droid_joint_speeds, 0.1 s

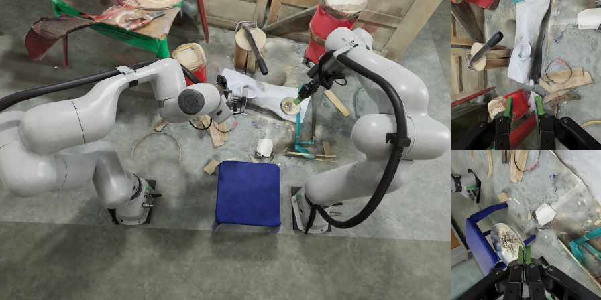R joints 16 -6 -19 -129 30 92 -46, 376 -304 289, -42 55 -72, 41 -59 -69, 5. L joints -61 -29 2 -142 38 142 17, 320 10 409, 58 -26 -77, -79 5 -61, 36. Camera -232 3 1274, 35 0 -94, 4 -100 2

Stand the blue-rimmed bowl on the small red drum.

[0.14, 0.07, 0.15, 0.11, 0.16, 0.08, 0.22, 1.00, 0.03, 0.40, -0.23, 0.21, 0.30, -0.03, -0.22, 0.68]
